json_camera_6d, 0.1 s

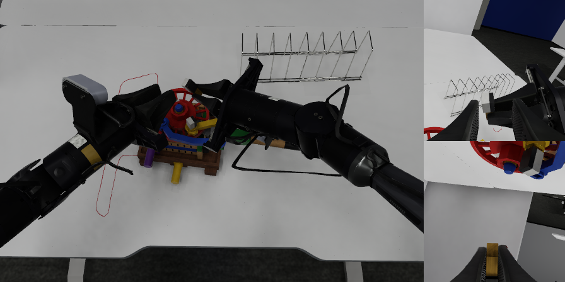R -16 -79 696, -73 -29 62, -47 87 -14, 9. L -80 -70 628, 67 -60 44, 72 38 -58, 28. Camera 853, -1 -42 -91
{"right": {"position": [-0.016, -0.079, 0.696], "rotation": [0.500, 0.389, 0.774, -0.467, 0.873, -0.137], "gripper": 0.009}, "left": {"position": [-0.080, -0.070, 0.628], "rotation": [-0.182, -0.702, -0.689, 0.719, 0.383, -0.580], "gripper": 0.028}}

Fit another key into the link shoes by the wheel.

{"right": {"position": [-0.016, -0.079, 0.696], "rotation": [0.499, 0.389, 0.774, -0.466, 0.874, -0.138], "gripper": 0.000}, "left": {"position": [-0.076, -0.069, 0.638], "rotation": [-0.193, -0.741, -0.643, 0.725, 0.334, -0.602], "gripper": 0.029}}
